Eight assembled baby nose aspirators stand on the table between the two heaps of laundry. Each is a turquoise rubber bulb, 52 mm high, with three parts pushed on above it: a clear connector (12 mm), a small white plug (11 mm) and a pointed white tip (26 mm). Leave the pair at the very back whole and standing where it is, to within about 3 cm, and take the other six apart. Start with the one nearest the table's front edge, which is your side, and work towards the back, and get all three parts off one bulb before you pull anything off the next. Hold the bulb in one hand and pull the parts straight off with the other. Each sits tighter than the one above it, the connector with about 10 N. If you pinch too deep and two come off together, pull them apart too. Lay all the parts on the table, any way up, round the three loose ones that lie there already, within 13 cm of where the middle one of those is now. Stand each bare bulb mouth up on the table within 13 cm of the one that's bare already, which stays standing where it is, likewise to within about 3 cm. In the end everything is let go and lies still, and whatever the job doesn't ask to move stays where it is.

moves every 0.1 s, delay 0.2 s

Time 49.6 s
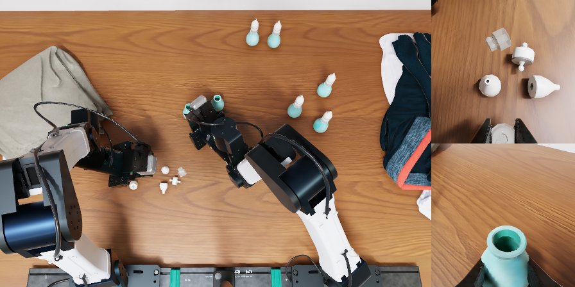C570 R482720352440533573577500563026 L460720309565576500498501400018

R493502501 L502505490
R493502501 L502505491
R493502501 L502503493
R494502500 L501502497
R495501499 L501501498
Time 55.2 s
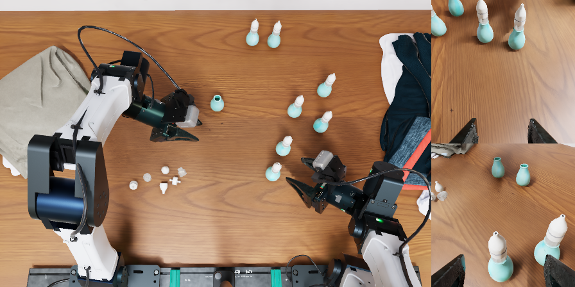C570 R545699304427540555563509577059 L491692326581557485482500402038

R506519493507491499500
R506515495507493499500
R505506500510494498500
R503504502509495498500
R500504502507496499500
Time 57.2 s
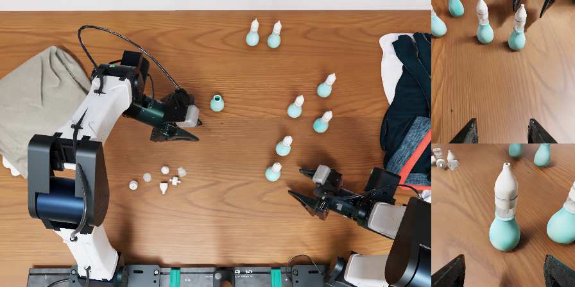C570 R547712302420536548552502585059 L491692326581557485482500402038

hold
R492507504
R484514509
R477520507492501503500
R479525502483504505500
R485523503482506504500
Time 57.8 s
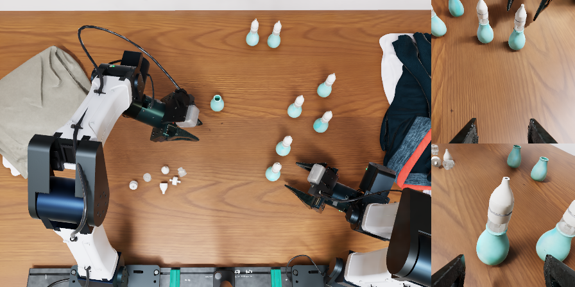C570 R543712306419532549547487587059 L491692326581557485482500402038

R490520503484506502500
R493518504487506501500
R497513503491506500500
R498512503492506500500
R497511503493505500500
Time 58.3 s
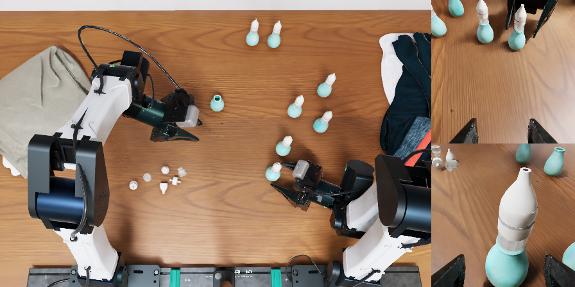C570 R537717308418534546548497587059 L491692326581557485482500402038

R496513503493504499500
R496513504494504499500
R496511506495504499500
R499510505495504499500
R501507506496505499500
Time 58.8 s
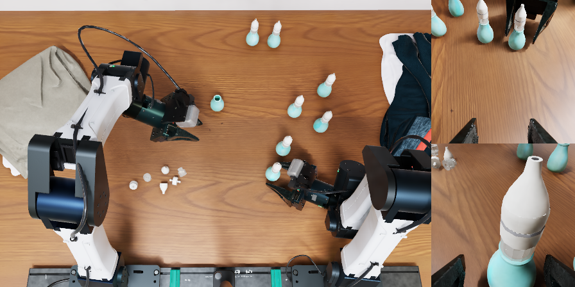C570 R534719308418535546549499587059 L491692326581557485482500402038

R503505507498504499500
R503506505497504499500
R503506505497504499500
R503505505498503499500
R502504505499503499500
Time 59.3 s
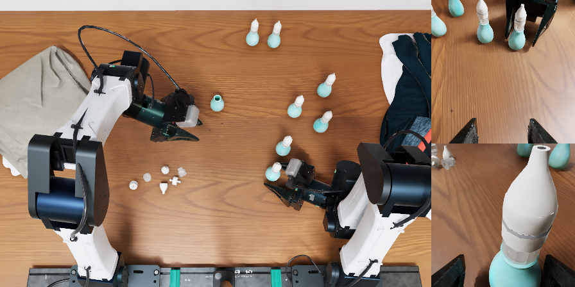C570 R534720308419535546550502587059 L491692326581557485482500402038

R501502503
R501502501
hold
hold
hold
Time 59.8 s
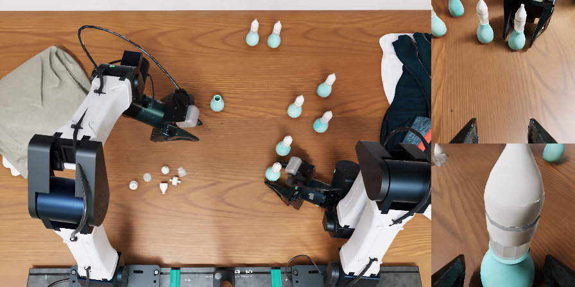C570 R535721310420537548552502585059 L491692326581557485482500402038

R500500500500500500460
R500500501500500500460
R500500501500499500478
R500500501500499500489
R500488500500499500491
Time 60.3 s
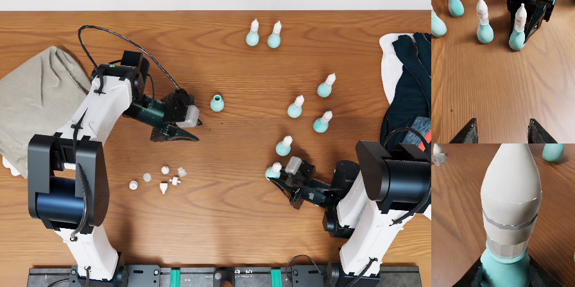C570 R535721310421537548553502585027 L491692326581557485482500402038

R500478500501500500491
R494470503503500499491
R487470505504500499490
R475479508
R468486513
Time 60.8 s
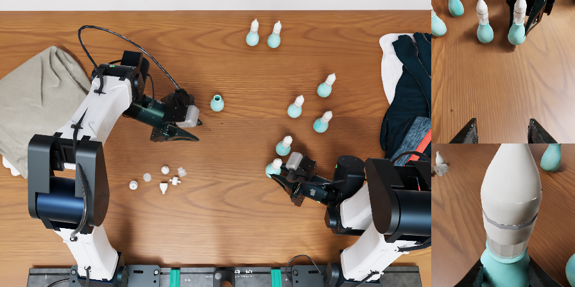C570 R533714311420537547551501586027 L491692326581557485482500402038

R470490517498503501490
R470491522499505501490 L504500499
R468494524499506500490 L509500498
R467497522498505500490 L512499498
R470497522498506500490 L516499496
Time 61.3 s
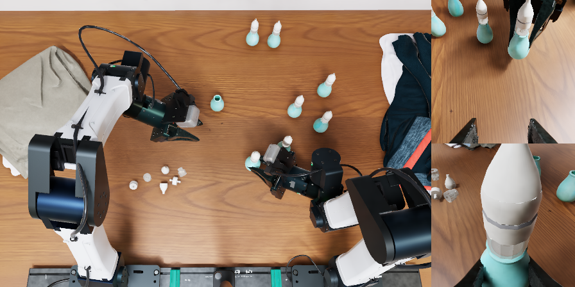C570 R518710314418537544547500588027 L492692326581557484481500402038

R475497521499506500490 L517499495
R479497518500506500490 L516498492
R485499515499505500490 L512498491
R488498513499504500490 L510496492
R490498511500503500490 L510494493
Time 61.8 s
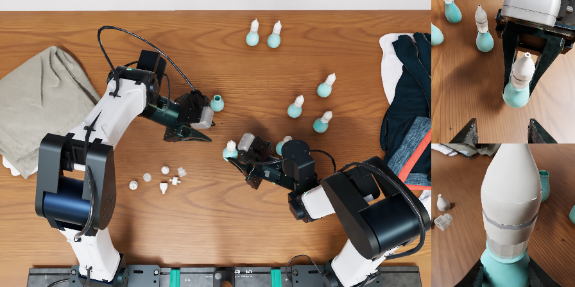C570 R506709320419537545549501587027 L500694325580557483480500402038

R491498509 L509493493
R492499508 L508493493
R494498507 L505493493
R496499506 L505493493
R498499504 L506493494
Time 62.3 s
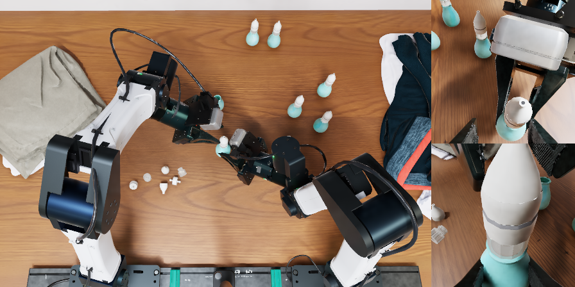C570 R503709322420537547551501586027 L504694324580557483481498402038

R498499504 L507493494
R498499503 L504494494
R498499503 L500494494
R499499503 L498494495
R500500502 L498493496
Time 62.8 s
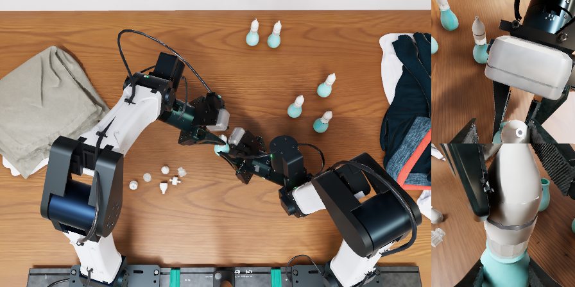C570 R502708323420537547551501586027 L507694324580557483481498402038

L498493496
L498493496
L499494497
L499497499
hold
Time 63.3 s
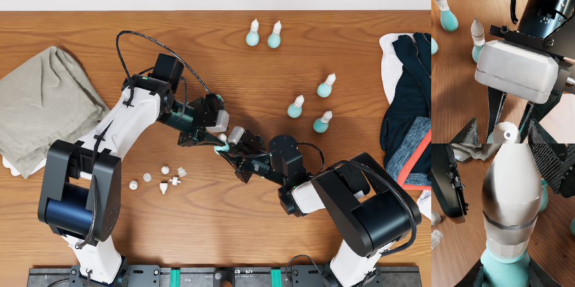C570 R502708323420537548552501586027 L506692323581557484481499402038

hold
hold
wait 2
L500500500501500500472
L500500499501500500472
L499500499500500500487
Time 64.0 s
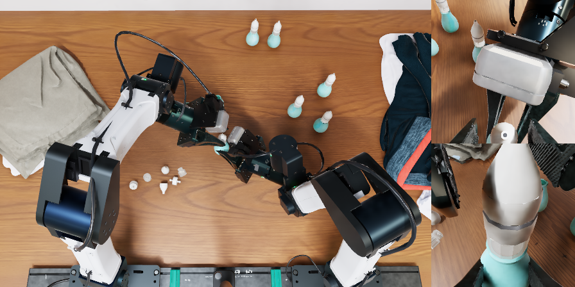C570 R502708323420537548552501586027 L506692323581557485482499402024

L500499500500500500492
L499495500500500500492
L499490500500500500492
L499484502
L499479503
R501499502 L499475505503500498490
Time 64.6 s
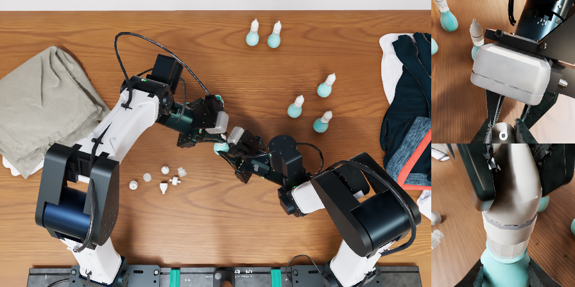C570 R502709323420538547551501586027 L506692322580558484482498402018

R502500501 L499471507504501497490
R502500501 L492476509504501498490
R502500501 L486485513505501498490
L481505514506501499490
L479520513506501500490
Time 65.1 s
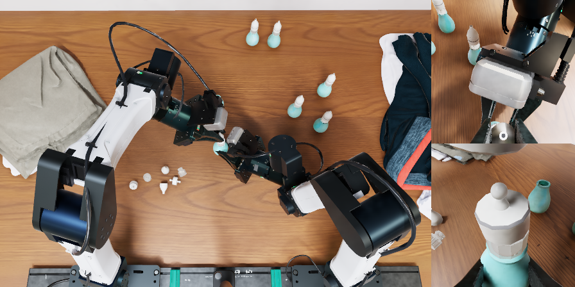C570 R502708323420537547551501586027 L503686322579559483482495402018

L484523510504502501490
L484536506501502502490
L483545505500502503490
L481550504499501504490
L481552504499501505490
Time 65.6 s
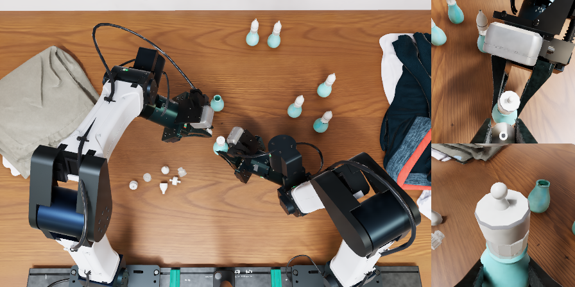C570 R502708323420537547551501586027 L497692325579560486482501402018

L482552503499501505490
L483550502499501504490
L487537500498501503490
L490533500498502503490
L492530501
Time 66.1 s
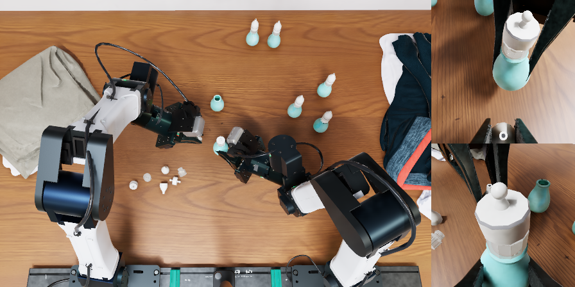C570 R502708323420537547551501586027 L491708326576564487482501402018

L492532500499501502490
L492530499
L493526498498500502490
L494521498
L495520497497501501490
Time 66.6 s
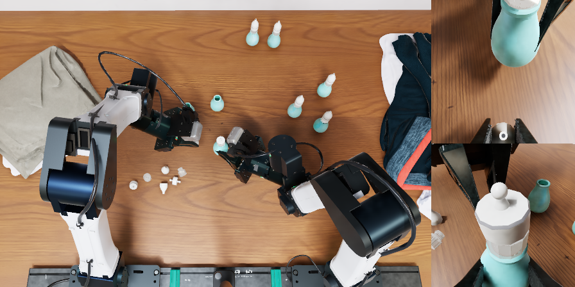C570 R502708323420537547551501586027 L489715327574566488482502402018

L495520497497501501490
L495521498
L496521498
L496521498
L496519497
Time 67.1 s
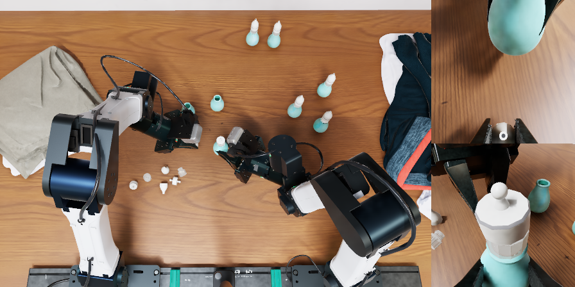C570 R502708323420537547551501586027 L489719327574566487481502402018

L496516496
L496514497
L496513497
L496513497
L496513497
L497510498
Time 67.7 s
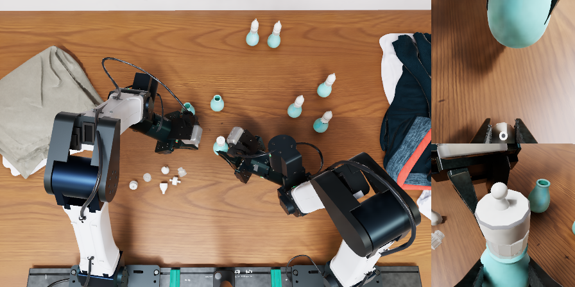C570 R502708323420538547551501586027 L489721327573567486481501402018

L498505499
hold
hold
hold
hold
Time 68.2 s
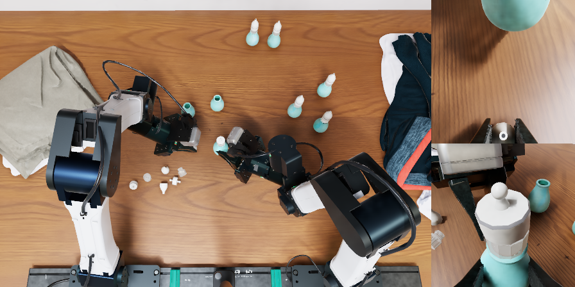C570 R502708323420537547551501586027 L488723327573566485481500402018

L500500500500499500521
L500500500500499500521
L500500499500499500514
hold
hold
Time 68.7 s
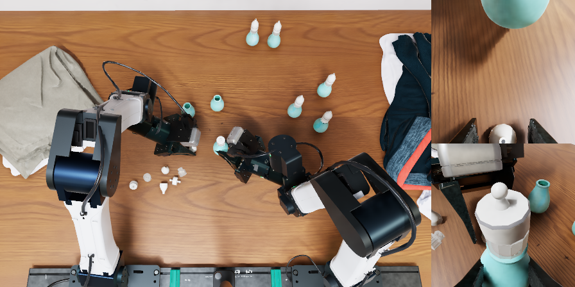C570 R502708323420537547551501586027 L488724327573566486481500402038

L500498501
L497485502
L494473502500500499500
L497451503502500496500
L504432510508501493500
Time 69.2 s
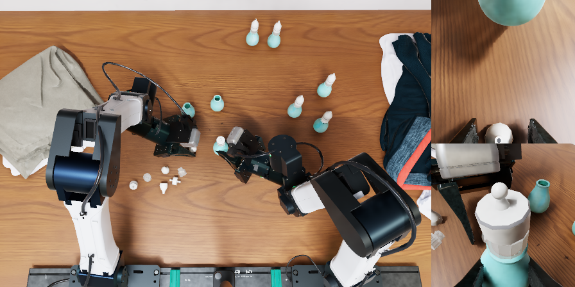C570 R502708323420537547551501586027 L487723324573566482482494402038

L520423510512501491500
L532424506512501489500
L537444499507501490500
L538462496503501492500
L532475497501500494500
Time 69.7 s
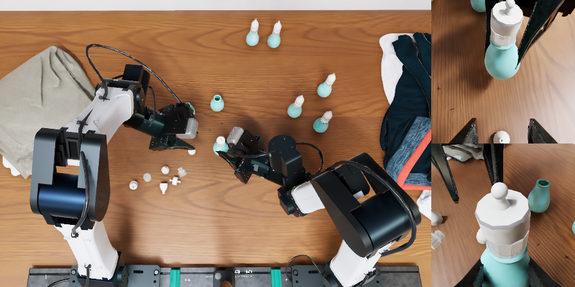C570 R502708323420537547551501586027 L491701324577562487482502402038

L526481496500500495500
L521483494500500495500
L519485493500500496500
L517487493500500497500
L516487493
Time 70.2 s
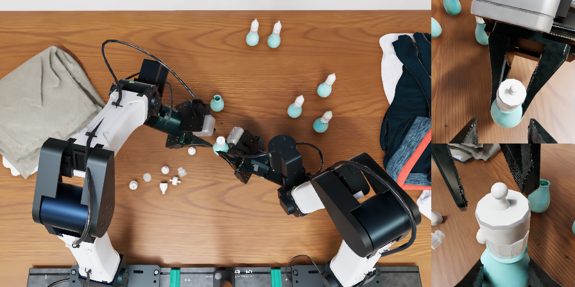C570 R502708323420537547551501586027 L500698324580559488482504402038

L515488494
L515488494
L513489494
L510488494
L508488495
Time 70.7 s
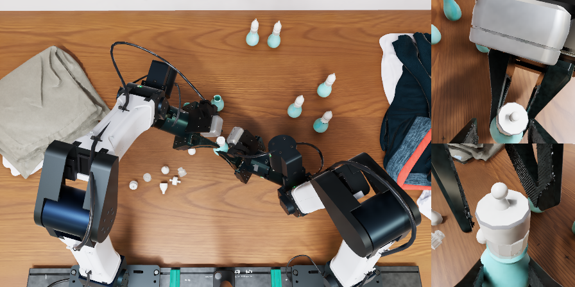C570 R502708323420537547551501586027 L504698323580558488483503401038

L507488496502502498500
L507489496502502498500
L507489496502502498500
L505490497502502498500
L503493498
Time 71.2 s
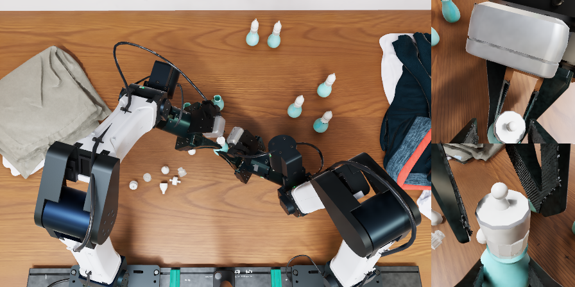C570 R502708323420537547551501586027 L505697323580558488483503402038

L502496499
L501498500
hold
hold
hold
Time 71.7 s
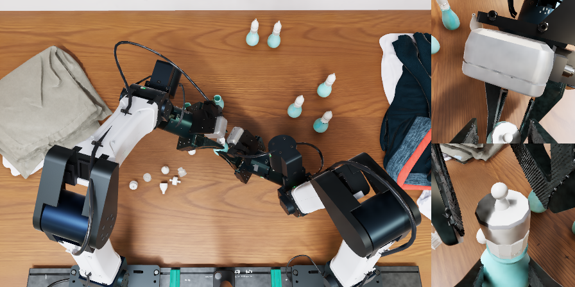C570 R502708323420537547551501586027 L506695322581557488482504402038

hold
hold
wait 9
L500501499500500500472
L500501499500500500472
L500501499500500500486
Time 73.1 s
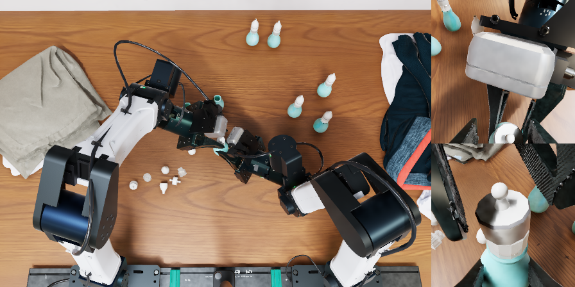C570 R502708323420538547551501586027 L506695323581557488482505402024

L500501499500500500492
L499495499500500500492
L499490499500500500492
L498483500
L498478500
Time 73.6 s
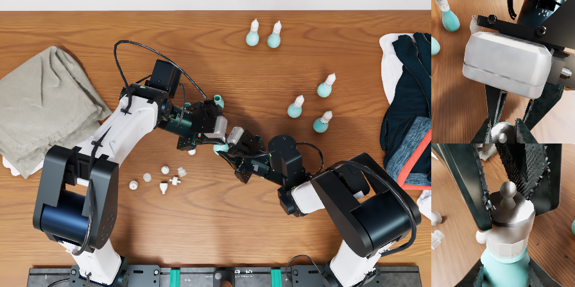C570 R502708323420537547551501586027 L506694322581557487482504402019

R500502501 L498474501
R501503501 L498473501
R501503501 L497478502
R501503501 L496481503
R500503500 L487488505502499502490
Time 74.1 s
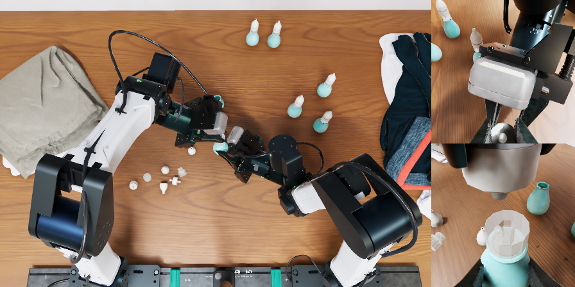C570 R502708323420537547551501586027 L505687321581557486481503402019

R500503500 L479493507503499505490
R500503500 L471508509504499510490
R500502500 L467521511505500514490
R499502500 L467528510505500515490
R499501500 L467536510504500516490
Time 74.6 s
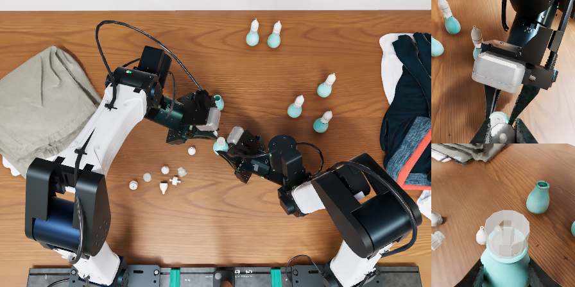C570 R502708323420537547551501586027 L499685322577562487481502402019

L466543508502500518490
L464550505500499519490
L471545501498499516490
L471548499497499517490
L471550499497499517490
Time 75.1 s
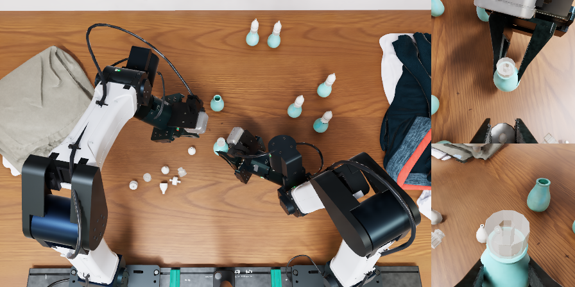C570 R502709323420538547551501586027 L489694326565576492481507402019

L467556499496498519490
L471548496495498516490
L474544495495498515490
L478541495496499514490
L479541495496498513490
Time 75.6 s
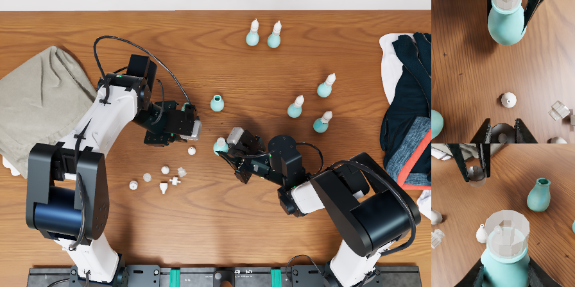C570 R502709323420538547551501586027 L481706327552585494480506402019

L481539492495498512490
L483535491495498511490
L486528491495498509490
L488527491494498507490
L490526491494498506490
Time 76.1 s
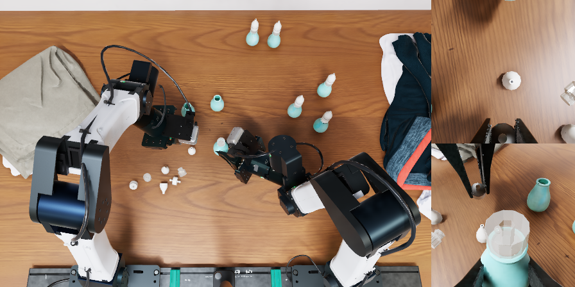C570 R502709323420538547551501586027 L477714329543590496480506402019

L491528490494498506490
L492528489494498506490
L492527489494498505490
L492525489494498505490
L493522488494498504490
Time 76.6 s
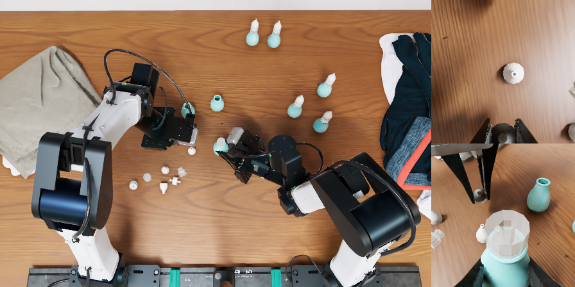C570 R502709323420538547551501586027 L476718329540591497480506402019

L493520488494498504490
L494519488494498504490
L494518489494498504490
L494518489494498504490
L494518489494498504490
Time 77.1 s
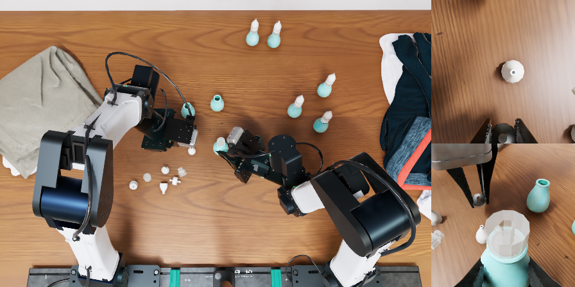C570 R502709323420538547551501586027 L476719329540592497480506402019

L495514491495498503490
L497508495497499502490
L499503499
hold
hold
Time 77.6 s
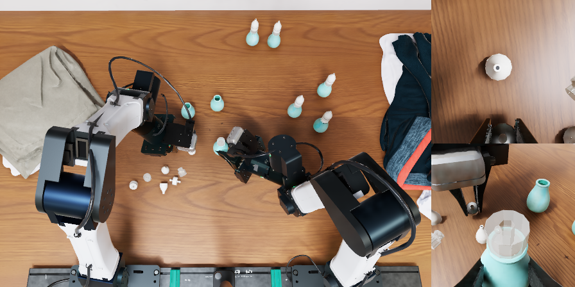C570 R502709323420538547551501586027 L474723326537593493481500402019

L500501499500500500521
L500501500500500500521
L500501499499500500514
hold
hold
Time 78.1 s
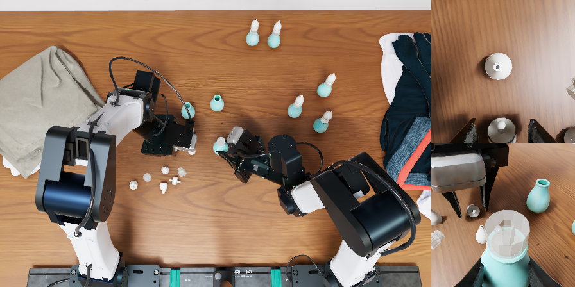C570 R502709323420538547551501586027 L474724326537593493481500402038

L501498501
L498485502500500497500
L495473502500500494500
L504456506500500486500
L513441514503500478500
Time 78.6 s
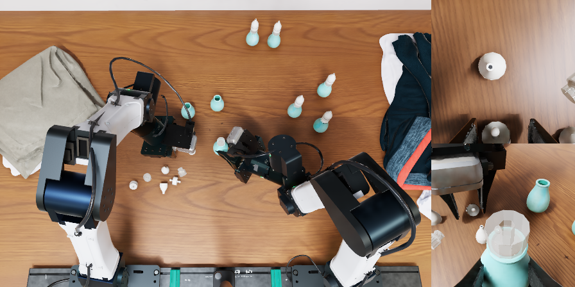C570 R502709323420538547551501586027 L474724323537592487481494402038

L529437515506500473500
L542440513506501470500
L548449507504501471500
L550456504503500472500
L545462502502500476500
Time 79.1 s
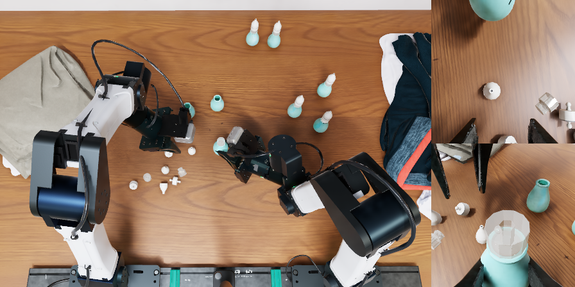C570 R502709323420538547551501586027 L482709324559579485482495402038

L540467501502499479500
L534472499501499482500
L529476496500499484500
L524479494499499486500
L520481495499499488500
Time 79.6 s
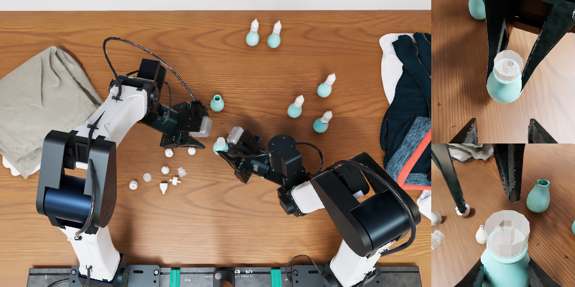C570 R502709323420538547551501586027 L497703325575565485481499402038

L517481495500499491500
L515482496500500493500
L513483496501500495500
L512483497502500495500
L512484497502499496500
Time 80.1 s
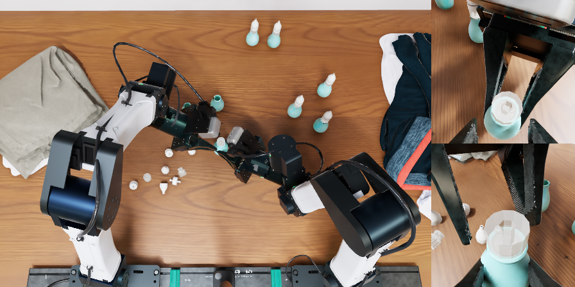C570 R502709323420538547551501586027 L502702323579559484481498402038

L509484497501499496500
L506484497501500497500
L504485499502500497500
L503485499503500496500
L503485499503500496500
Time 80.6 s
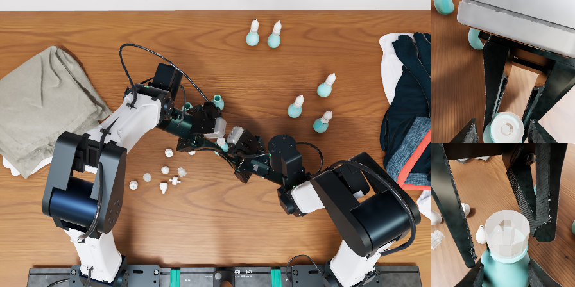C570 R502709323420538547551501586027 L505702323580558484482498402038

L503485499503500497500
L503487500502501497500
L502492500
L501497500
L501498501
